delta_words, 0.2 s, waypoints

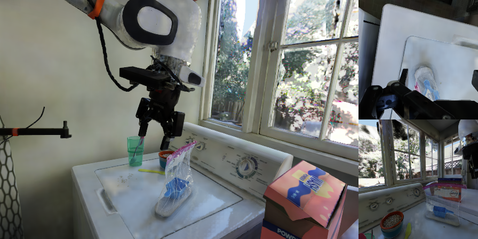R -60 152 485, -19 98 1, -73 -15 67, 84. Camera 414, 1 17 99, 100 -8 0

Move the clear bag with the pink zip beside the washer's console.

R right 30 up 17 away 35 tipaway 2 ccw 5 tipleft 1
